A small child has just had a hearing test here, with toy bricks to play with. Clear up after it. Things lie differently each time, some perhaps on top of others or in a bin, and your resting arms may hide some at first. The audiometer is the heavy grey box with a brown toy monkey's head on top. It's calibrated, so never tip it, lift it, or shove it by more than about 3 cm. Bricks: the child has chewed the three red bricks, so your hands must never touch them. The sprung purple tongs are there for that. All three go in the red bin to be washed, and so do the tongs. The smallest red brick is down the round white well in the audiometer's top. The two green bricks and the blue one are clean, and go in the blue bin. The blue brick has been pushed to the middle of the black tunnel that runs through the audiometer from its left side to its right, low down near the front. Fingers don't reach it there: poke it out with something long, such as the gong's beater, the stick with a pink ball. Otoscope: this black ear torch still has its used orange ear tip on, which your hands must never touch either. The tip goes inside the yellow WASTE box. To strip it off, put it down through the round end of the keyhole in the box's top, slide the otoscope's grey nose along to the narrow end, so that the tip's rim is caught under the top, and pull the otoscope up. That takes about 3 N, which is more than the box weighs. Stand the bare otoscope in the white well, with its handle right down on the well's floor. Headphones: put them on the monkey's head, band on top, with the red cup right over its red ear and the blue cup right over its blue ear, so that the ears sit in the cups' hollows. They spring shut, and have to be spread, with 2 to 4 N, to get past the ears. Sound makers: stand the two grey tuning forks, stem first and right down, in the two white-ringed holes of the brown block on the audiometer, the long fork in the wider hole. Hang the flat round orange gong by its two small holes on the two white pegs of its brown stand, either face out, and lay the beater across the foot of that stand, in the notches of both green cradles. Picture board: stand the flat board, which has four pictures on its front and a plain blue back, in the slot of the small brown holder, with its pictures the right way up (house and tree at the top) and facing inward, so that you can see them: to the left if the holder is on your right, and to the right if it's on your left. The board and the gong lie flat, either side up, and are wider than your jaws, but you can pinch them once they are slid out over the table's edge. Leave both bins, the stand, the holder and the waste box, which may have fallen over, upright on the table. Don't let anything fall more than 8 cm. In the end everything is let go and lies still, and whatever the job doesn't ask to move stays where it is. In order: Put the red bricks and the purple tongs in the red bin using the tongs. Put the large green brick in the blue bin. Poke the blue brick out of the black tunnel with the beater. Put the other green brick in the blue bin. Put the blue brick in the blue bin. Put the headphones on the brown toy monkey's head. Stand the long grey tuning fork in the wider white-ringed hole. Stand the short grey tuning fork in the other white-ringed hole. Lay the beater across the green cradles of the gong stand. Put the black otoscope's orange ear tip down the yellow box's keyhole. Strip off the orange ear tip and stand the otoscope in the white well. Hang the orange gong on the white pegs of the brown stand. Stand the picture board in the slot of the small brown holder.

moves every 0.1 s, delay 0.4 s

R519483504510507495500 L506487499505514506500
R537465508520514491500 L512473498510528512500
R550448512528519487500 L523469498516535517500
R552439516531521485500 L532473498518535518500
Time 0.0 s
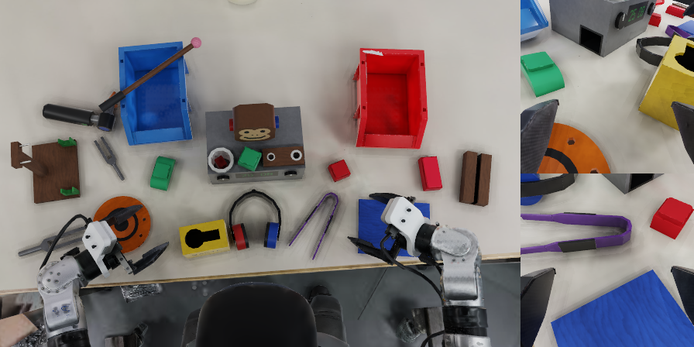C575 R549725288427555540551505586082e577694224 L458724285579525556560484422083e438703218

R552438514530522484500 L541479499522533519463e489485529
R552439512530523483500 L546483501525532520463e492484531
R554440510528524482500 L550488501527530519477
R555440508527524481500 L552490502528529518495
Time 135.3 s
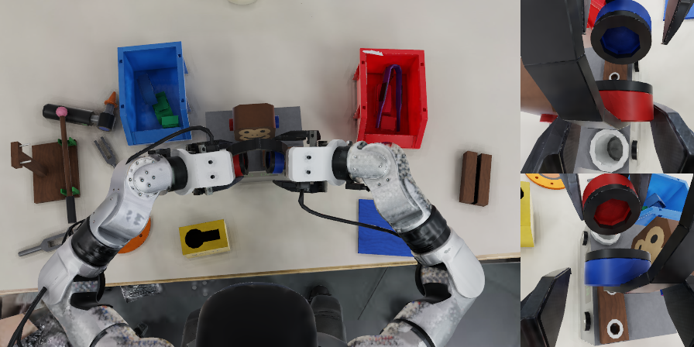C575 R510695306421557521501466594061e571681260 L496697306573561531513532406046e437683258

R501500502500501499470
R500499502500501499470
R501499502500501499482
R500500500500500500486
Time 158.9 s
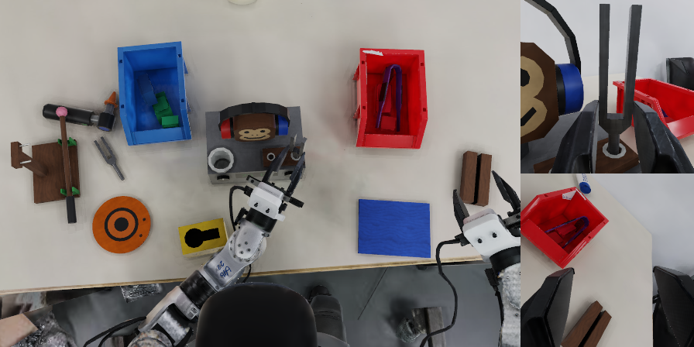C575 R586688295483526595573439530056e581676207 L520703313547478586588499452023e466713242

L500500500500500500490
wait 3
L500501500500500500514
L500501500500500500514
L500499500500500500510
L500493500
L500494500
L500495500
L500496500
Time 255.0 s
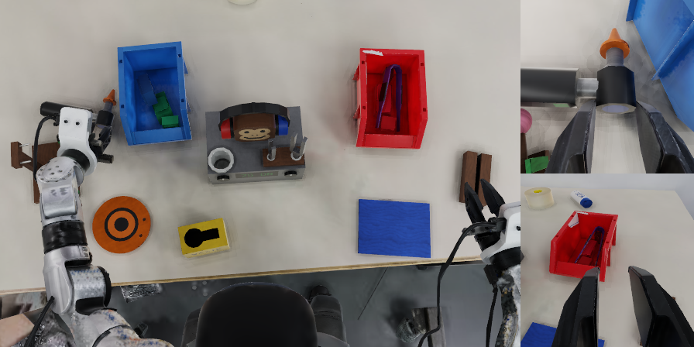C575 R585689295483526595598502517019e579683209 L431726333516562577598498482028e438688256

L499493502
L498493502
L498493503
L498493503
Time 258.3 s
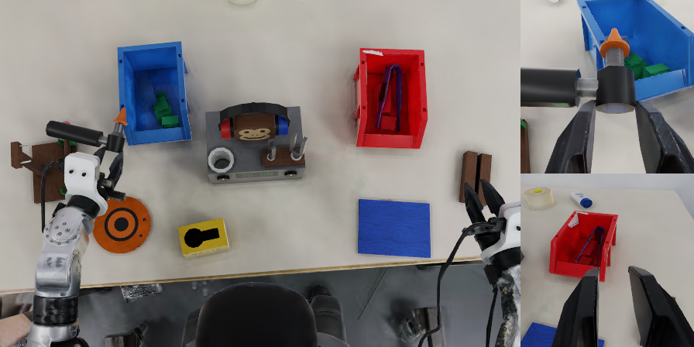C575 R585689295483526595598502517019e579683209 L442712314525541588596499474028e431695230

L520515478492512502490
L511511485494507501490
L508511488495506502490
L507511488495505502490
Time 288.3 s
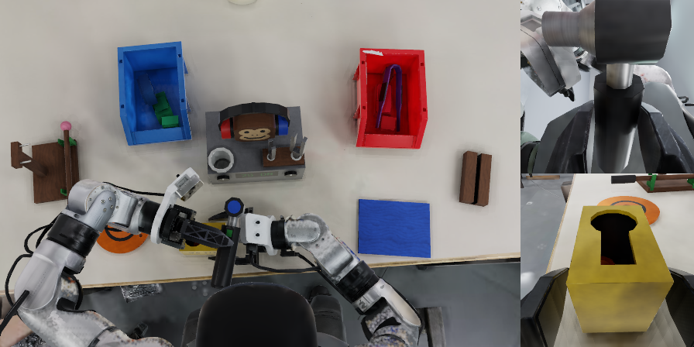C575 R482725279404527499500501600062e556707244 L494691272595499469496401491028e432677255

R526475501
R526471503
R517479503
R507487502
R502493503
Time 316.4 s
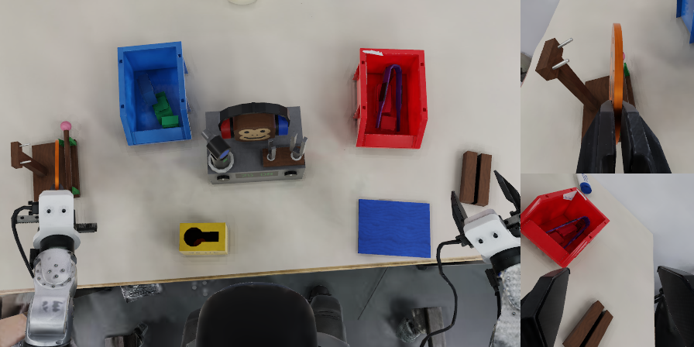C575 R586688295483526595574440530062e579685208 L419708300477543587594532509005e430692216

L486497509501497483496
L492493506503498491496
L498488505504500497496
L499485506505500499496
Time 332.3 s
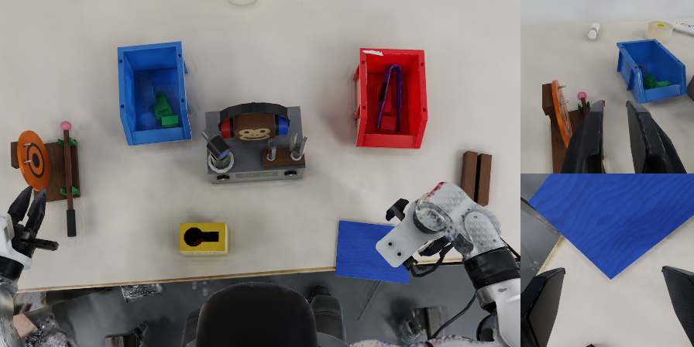C575 R567723280494600494436501576069e583668241 L421689293518526595598497482016e430688210

hold
hold
R495501500502503515500
R489502500503506530500
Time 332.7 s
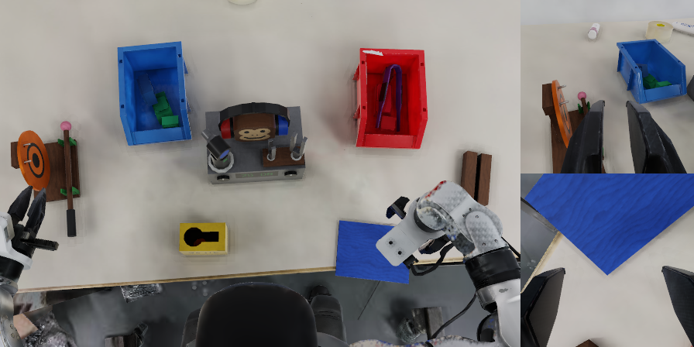C575 R567722281494600495436500576069e583667241 L421689293518526595598497482016e430688210

R487501499506509539500
R485498500510510541500
R486495496513514540500
R486492495516517538500
R489490491516520532466
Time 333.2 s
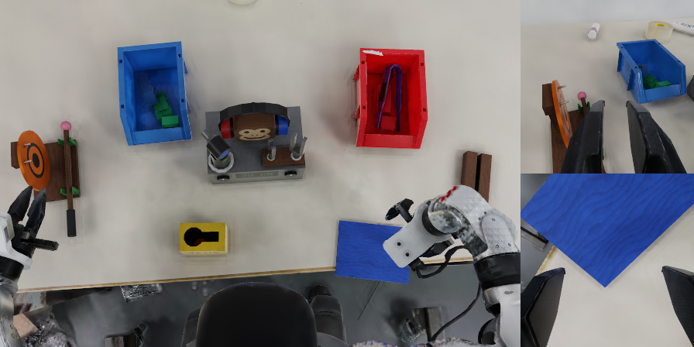C575 R566723280474596497441486579069e584668239 L421689293518526595598497482016e430688210

R490490490515521528466
R493491485512524522471
R495492482511526518488
R495496479511524511495
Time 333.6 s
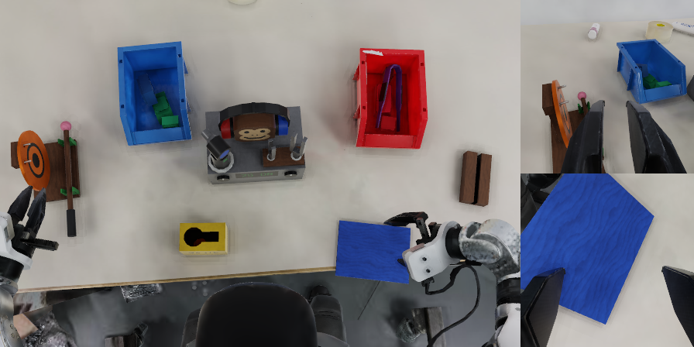C575 R562724277435574517470454584063e584672233 L421689293518526595598497482016e430688210

R498497484513523506500
R500502483514521499500
R503506482515520494500
R504509484517517489500e475517450
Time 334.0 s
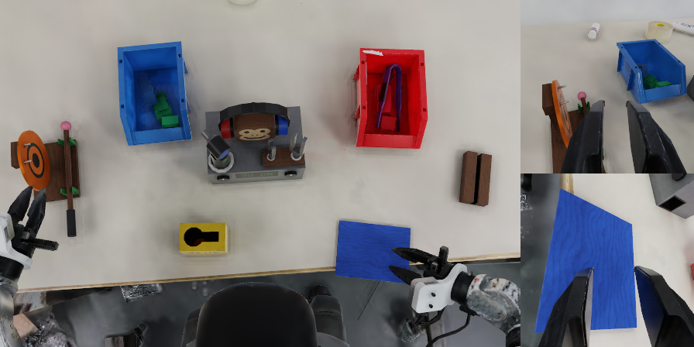C575 R561722269429552548511442580028e585670221 L421689293518526595598497482016e430688210

R505511486518515486500e471523456
R506513486518513484500
R506515485517511483500
R506516485519511482500
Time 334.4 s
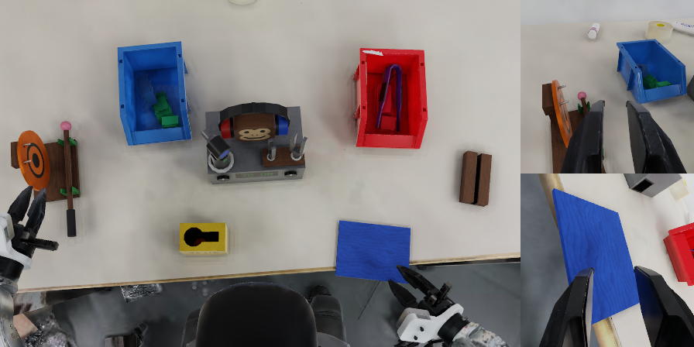C575 R562723263446541574531429563028e580671205 L421689293518526595598497482016e430688210

R506517484521510481500
R507519482524510478500
R507519480527510476500
R501515483517506483500
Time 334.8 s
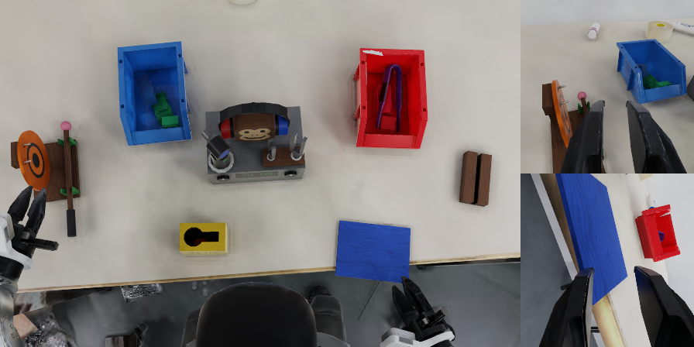C575 R565726260468527591527411536028e570681193 L421689293518526595598497482016e430688210

R494512486504501492500
R493506490
R492505493497499502500
R492505493498499502500
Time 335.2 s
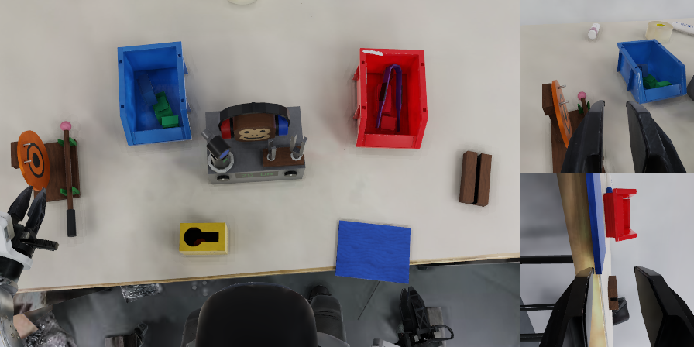C575 R569730257486500599506400501028e561691192 L421689293518526595598497482016e430688210

R492505493498499502500
R494504495
R497503497
R498502498
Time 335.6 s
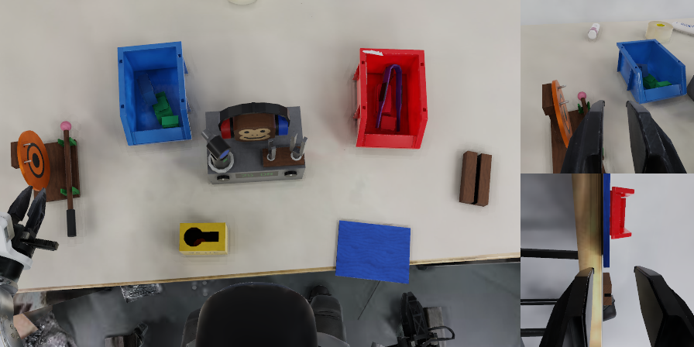C575 R569731255487498599500400498028e559693192 L421689293518526595598497482016e430688210

R499501499
hold
hold
hold
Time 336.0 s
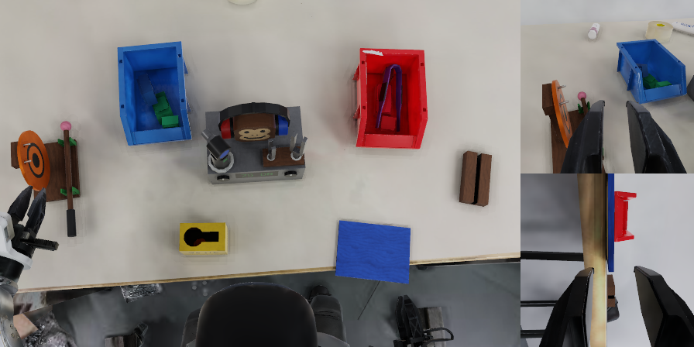C575 R567732254486499599501400499028e559693192 L421689293518526595598497482016e430688210

R499500511
R498499522
R497497526
R498496524
R499497521
R499497520
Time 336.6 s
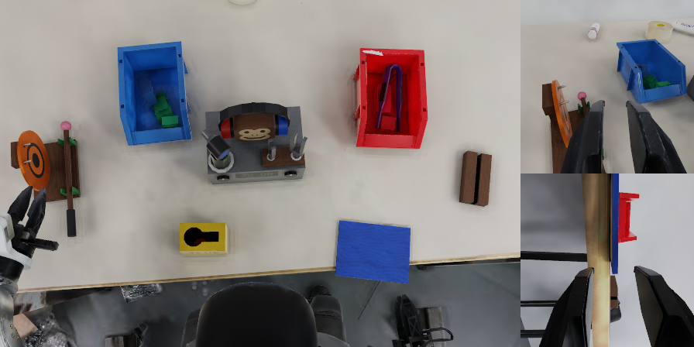C575 R567733255486501599502400501028e559693192 L421689293518526595598497482016e430688210

R500497514
R501496508
R501496504501501500473
R501496503502501500473
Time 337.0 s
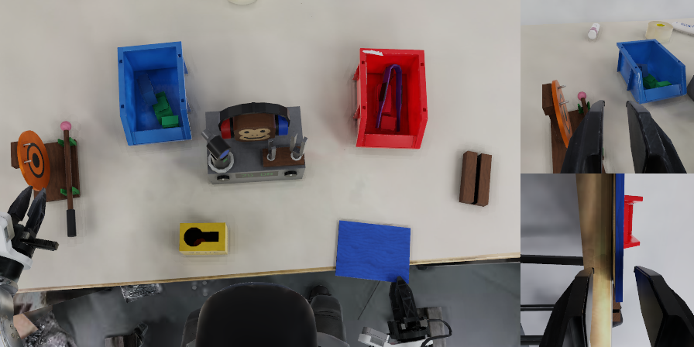C575 R565733263485501599502400501028e559696194 L421689293518526595598497482016e430688210

R501496503502501500486
R502500502
R502500502
R501500502
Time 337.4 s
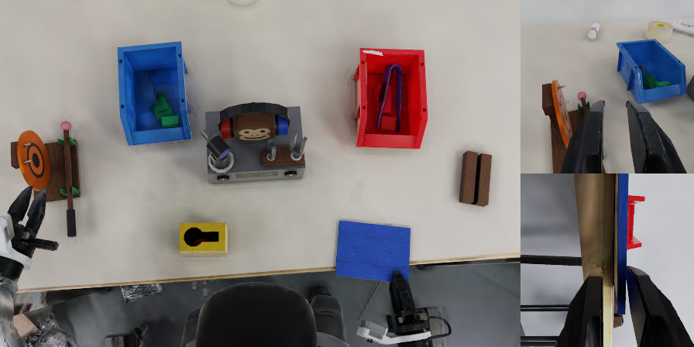C575 R565733265486500599502400501009e559696195 L421689293518526595598497482016e430688210

R501493501
R501487500
R500482500
R500478501
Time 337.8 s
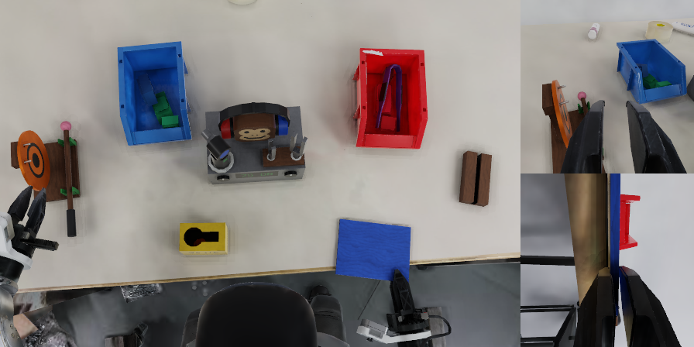C575 R565732265486499599502400499005e559696195 L421689293518526595598497482016e430688210

R500469503503499501496
R500463503503499501496
R499470503504499501496
R499481504504499500496
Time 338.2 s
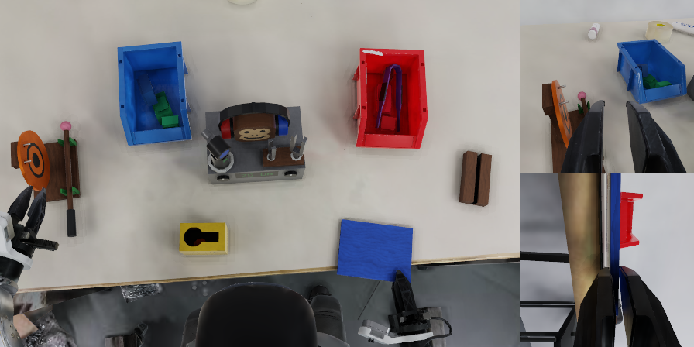C575 R566730265487503599501400503005e558694192 L421689293518526595598497482016e430688210

R499491503503499500496
R500493501
R500494500
R500494500
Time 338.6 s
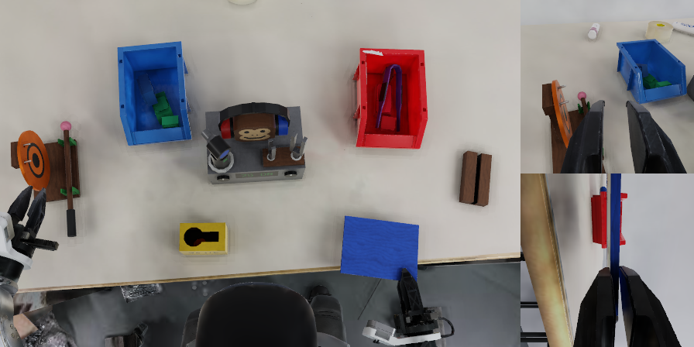C575 R566722265487503599502400503005e558690189 L421689293518526595598497482016e430688210

R499495501
R500497501
hold
hold
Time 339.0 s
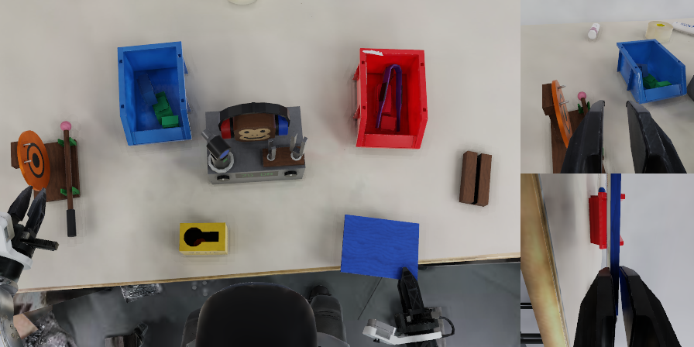C575 R566721265487502599501400502005e559690189 L421689293518526595598497482016e430688210

hold
hold
hold
R492496503501500515496
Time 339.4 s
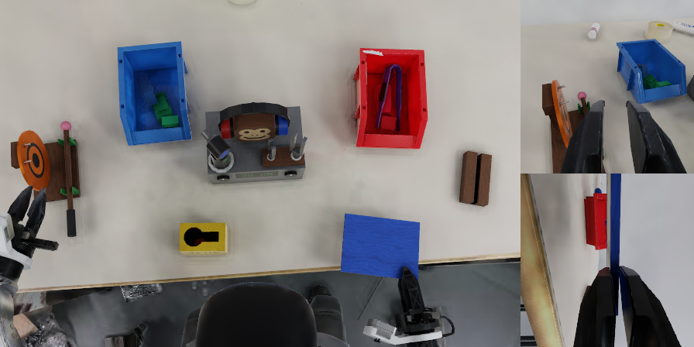C575 R566720266486500599502400501005e559690189 L421689293518526595598497482016e430688210

R484493506501499530496
R477491508501497541496
R473492507500496544496
R474492507499496544496
R473491507499496544496
R473491507500495545496
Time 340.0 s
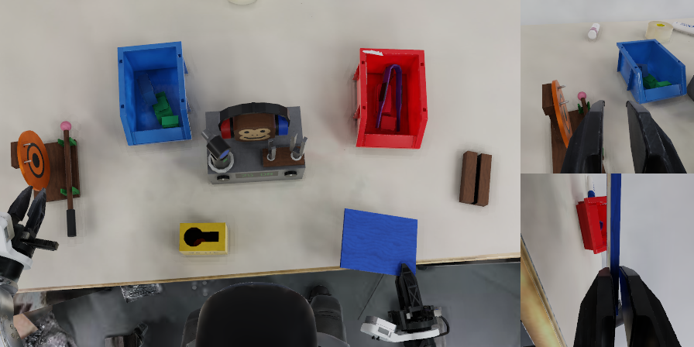C575 R563718267487496599521402499005e559690190 L421689293518526595598497482016e430688210

R473490507500494545496
R472490507500493545496
R473491506499493544496
R472490506500493545496
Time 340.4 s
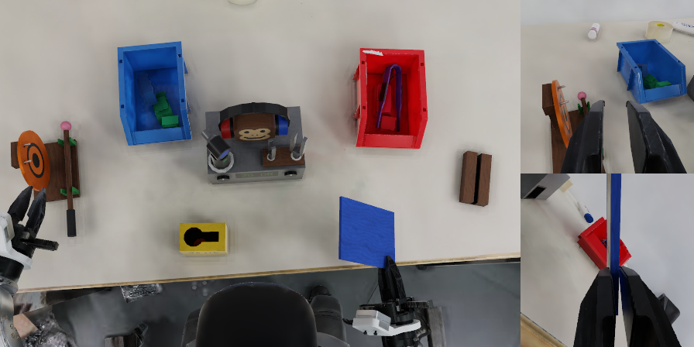C575 R556714270487489598566425500005e560692191 L421689293518526595598497482016e430688210

R471489506501492545496
R471488506501492545496
R471488505501491544496
R479492502500494530496
